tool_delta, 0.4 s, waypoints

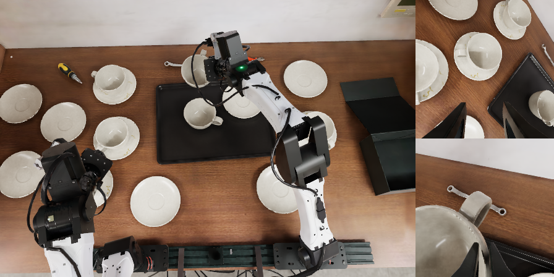R -2 779 545, -40 69 60, 91 19 37, 9. L -288 680 201, -17 75 64, 60 -43 67, 35. Camera 920, -1 94 35, 100 1 0

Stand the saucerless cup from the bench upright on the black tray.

R505501503498503502491 L500500500500500500501
